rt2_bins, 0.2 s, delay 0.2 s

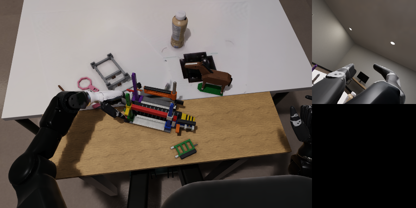R 357 -318 339, 56 67 49, 36 -73 58, 34, tips -1 89 172, -2 142 179, -14 100 120, -32 100 120, -50 102 118. L 487 142 79, -47 -58 -67, 85 -49 -17, 44, tips -2 93 167, -6 151 175, 7 102 116, 26 106 115, 44 111 111. Camera 117 64 872, 44 -3 -90, -8 -100 0

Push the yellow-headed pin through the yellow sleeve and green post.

0 136 127 124 104 133 116 155 128 128 128 128 128 128 128 128 128 128 128 128 128 128 128 128 128 128 128 128 128 123 128 128 128 128 128 128 128 128 128 128 128 128 128 128 128
